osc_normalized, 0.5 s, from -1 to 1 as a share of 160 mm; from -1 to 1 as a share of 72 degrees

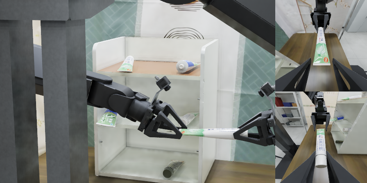R 347 -272 209, -2 96 -29, 100 2 0, 27. L 341 -128 204, 1 -91 -42, -100 -1 0, 58. Camera -768 -379 532, 93 30 -20, 31 -95 0

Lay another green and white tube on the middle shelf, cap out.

[0.006, -0.001, 0.021, -0.003, 0.001, -0.013, 1.00, 0.028, 0.131, -0.028, 0.000, -0.005, 0.051, -0.19]
